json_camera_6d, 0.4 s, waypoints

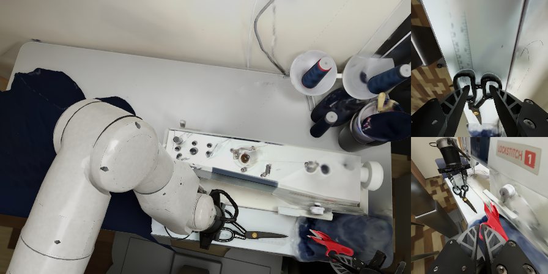R 309 301 831, -60 -29 75, 63 -74 22, 5. L 44 240 936, 32 33 89, 20 -94 27, 39. Camera 985, 0 -28 -96
{"right": {"position": [0.309, 0.301, 0.831], "rotation": [-0.491, -0.608, -0.624, 0.634, -0.741, 0.223], "gripper": 0.005}, "left": {"position": [0.044, 0.240, 0.936], "rotation": [-0.924, -0.092, 0.372, 0.204, -0.940, 0.275], "gripper": 0.039}}

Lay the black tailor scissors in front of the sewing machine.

{"right": {"position": [0.212, 0.284, 0.854], "rotation": [-0.511, -0.592, -0.623, 0.607, -0.762, 0.227], "gripper": 0.000}, "left": {"position": [-0.005, 0.226, 0.884], "rotation": [-0.958, 0.141, 0.251, -0.058, -0.949, 0.309], "gripper": 0.040}}
